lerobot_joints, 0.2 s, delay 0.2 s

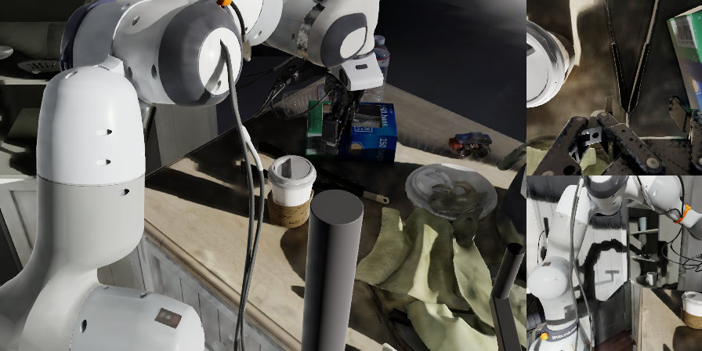R joints -16 22 -24 -100 13 121 79, 531 -385 122, 3 1 -100, 85 -53 2, 66. Camera -445 -163 836, 78 -6 -63, -7 -100 0
{"j1.pos": -15.7, "j2.pos": 22.5, "j3.pos": -23.7, "j4.pos": -99.6, "j5.pos": 12.5, "j6.pos": 121.4, "j7.pos": 78.8, "grip.pos": 76}

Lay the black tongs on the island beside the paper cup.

{"j1.pos": -15.5, "j2.pos": 23.5, "j3.pos": -24.0, "j4.pos": -97.9, "j5.pos": 11.1, "j6.pos": 119.4, "j7.pos": 80.2, "grip.pos": 76}
